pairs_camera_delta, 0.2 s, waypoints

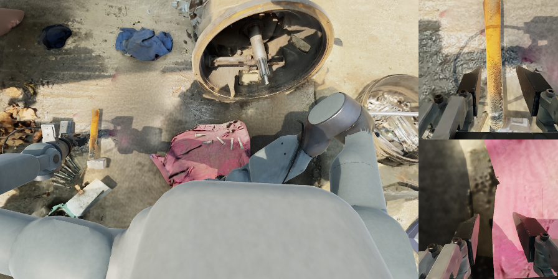R 21 201 1144, -25 20 95, 6 -97 22, 37. L -491 -18 1099, 0 -25 97, 100 -2 0, 37. Camera 1187, 0 -22 -97

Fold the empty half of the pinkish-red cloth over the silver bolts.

R: position x=+2 y=+2 z=+16 rotation rx=-0.1 ry=+0.3 rz=+0.5 grip=+1 | L: position x=+0 y=+0 z=+0 grip=+1
